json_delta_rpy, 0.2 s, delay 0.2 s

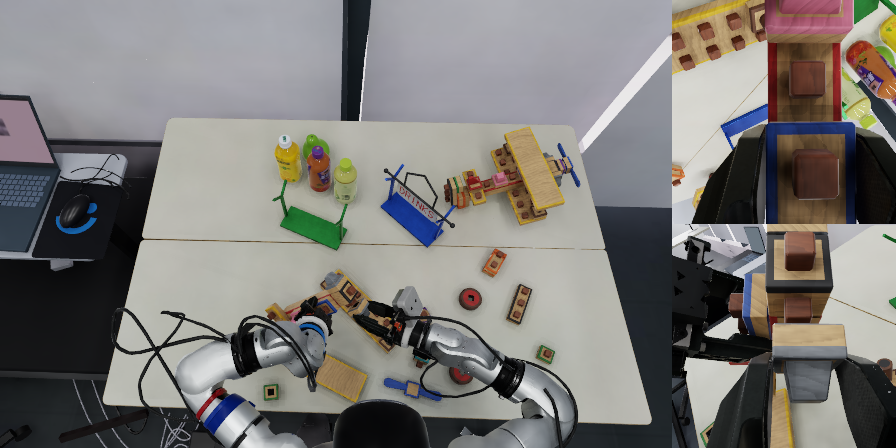R 267 16 219, 42 89 -18, 80 -46 -38, 31. L 284 98 192, 69 -10 -71, 59 64 49, 31. Camera 41 49 1048, 44 2 -90, 2 -100 -2

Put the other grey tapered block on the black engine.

{"right": {"position": {"x": 0.3, "y": 1.4, "z": 0.5}, "rotation": {"roll": 0.1, "pitch": 0.0, "yaw": 0.1}, "grip": 0.20}, "left": {"position": {"x": -0.1, "y": 0.1, "z": -0.3}, "grip": 0.20}}
